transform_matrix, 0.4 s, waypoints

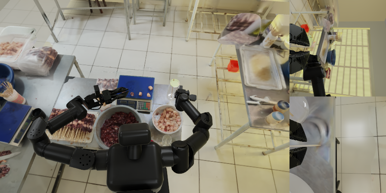R 536 -359 35, 12 3 -99, -97 20 -11, 13. L 457 45 429, 32 -94 -6, -95 -32 4, 13. Camera -180 -44 1427, 51 -2 -86, -6 -100 -1
right matrix: -0.201 -0.972 0.120 0.536 -0.978 0.205 0.025 -0.359 -0.049 -0.112 -0.992 0.035; gripper: 0.013
left matrix: 0.055 -0.945 0.322 0.457 -0.046 -0.325 -0.945 0.045 0.997 0.037 -0.062 0.429; gripper: 0.013

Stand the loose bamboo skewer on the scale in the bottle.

right matrix: -0.177 -0.982 0.067 0.536 -0.983 0.180 0.030 -0.367 -0.042 -0.060 -0.997 0.025; gripper: 0.014
left matrix: 0.053 -0.946 0.320 0.456 -0.050 -0.323 -0.945 0.046 0.997 0.034 -0.065 0.429; gripper: 0.014
